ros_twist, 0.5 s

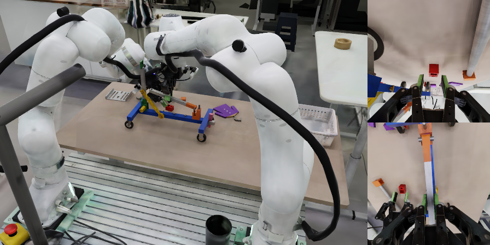R 424 86 148, 0 5 -100, -100 3 0, 15. L 550 142 39, -12 -63 -77, 98 -18 0, 39. Camera -731 -326 829, 80 24 -55, 29 -96 0

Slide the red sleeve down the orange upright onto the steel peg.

right_twist: {linear: {x: 0.000, y: 0.000, z: 0.000}, angular: {x: 0.00, y: 0.00, z: 0.00}}
right_gripper: {position: 0.000}
left_twist: {linear: {x: -0.004, y: -0.017, z: -0.026}, angular: {x: 0.00, y: 0.00, z: 0.00}}
left_gripper: {position: 0.038}
